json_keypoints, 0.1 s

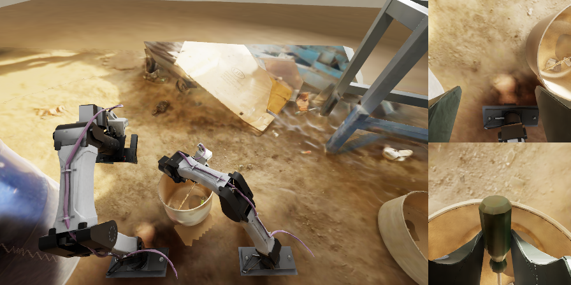R 330 18 212, 60 -51 -61, -67 -74 -4, 28. L 278 305 388, 49 0 -87, -1 -100 0, 87. Camera -104 -23 923, 66 -2 -75, -1 -100 2
{"right": {"points": [257.7, 79.7, 284.6, 346.4, 36.0, 212.5, 314.0, 0.0, 210.7]}, "left": {"points": [219.1, 305.4, 492.9, 277.7, 251.6, 388.3, 278.4, 358.6, 388.5]}}

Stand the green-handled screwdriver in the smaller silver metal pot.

{"right": {"points": [248.0, 91.0, 263.1, 330.7, 34.6, 196.1, 317.1, 20.0, 194.7]}, "left": {"points": [219.0, 305.4, 493.1, 277.7, 251.7, 388.6, 278.5, 358.7, 388.8]}}
